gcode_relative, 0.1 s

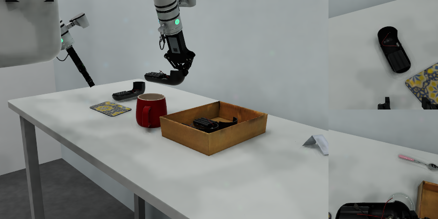R 459 -66 153, 43 12 -90, 26 -97 0, 6. L 370 312 79, 42 -20 -89, -44 -90 0, 62. Camera -302 -812 362, 65 71 -29, 74 -68 0

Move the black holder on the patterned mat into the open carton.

T1 G91 G1 X2.6 Y-7.6 Z0.2 A0.0 B0.0 C-0.3 S0.0
T2 G91 G1 X2.5 Y-1.6 Z-1.4 A0.0 B0.1 C1.6 S62.0
